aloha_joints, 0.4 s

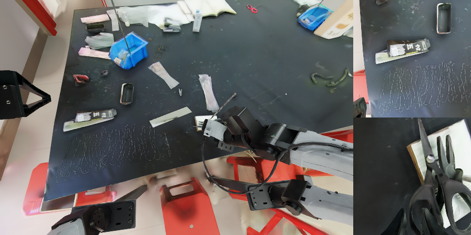R joints 40 84 40 -22 3 -29, 243 -121 43, 35 21 -91, 88 -40 24, 16. L joints 13 77 99 -84 6 11, 274 358 326, 49 1 -87, 1 -100 -1, 98. Camera 125 76 539, 38 -9 -92, -10 -99 5
[0.233, 1.337, 1.729, -1.459, 0.099, 0.194, 1.00, 0.691, 1.471, 0.691, -0.376, 0.054, -0.504, 0.17]

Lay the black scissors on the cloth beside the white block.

[0.233, 1.337, 1.729, -1.460, 0.099, 0.194, 1.00, 0.687, 1.476, 0.697, -0.384, 0.047, -0.507, 0.00]
